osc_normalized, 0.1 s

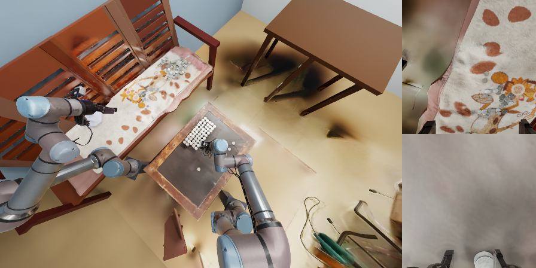R 405 -105 32, 7 21 -98, -95 32 0, 45. L 370 539 352, 48 1 -87, -1 100 1, 88. Camera 250 -94 989, 23 9 -97, 34 -94 0

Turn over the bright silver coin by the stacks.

[-0.005, 0.007, 0.001, 0.014, -0.006, 0.001, -0.03, 0.000, 0.000, 0.000, 0.000, 0.000, 0.000, -1.00]
